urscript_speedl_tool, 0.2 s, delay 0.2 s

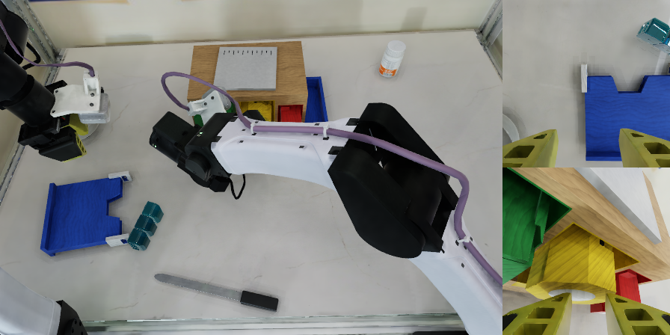R -22 529 443, 38 41 83, 73 -69 1, 21. L -316 465 361, 22 97 6, 18 2 -98, 40. Camera 619, -4 84 54, 100 5 0

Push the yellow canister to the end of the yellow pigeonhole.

speedl(in_tool([0.002, 0.004, -0.001, -0.03, 0.02, -0.02]), a=5) # right
rq_move(199) # right
speedl(in_tool([0.000, 0.000, 0.000, 0.00, 0.00, 0.00]), a=5) # left
rq_move(146) # left
